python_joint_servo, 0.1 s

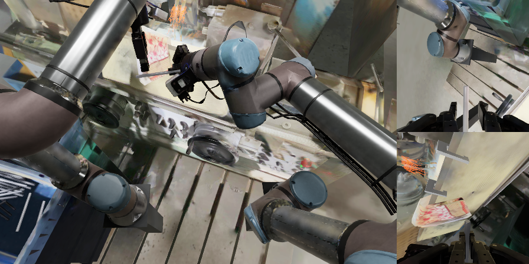R joints 120 -112 121 -144 -79 -73, 321 101 426, 49 53 -69, -76 -13 -64, 8. L joints 63 -90 79 -50 -110 60, 333 185 439, -57 -10 -82, 80 13 -58, 36. Camera -180 31 998, 46 0 -89, -2 -100 -1
right.servo_j([2.103, -1.953, 2.118, -2.520, -1.371, -1.276])
right.gripper.move(0.008)
left.servo_j([1.102, -1.563, 1.380, -0.869, -1.912, 1.040])
left.gripper.move(0.036)

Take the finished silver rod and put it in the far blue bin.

right.gripper.move(0.000)
left.servo_j([1.080, -1.609, 1.485, -0.933, -1.923, 1.021])
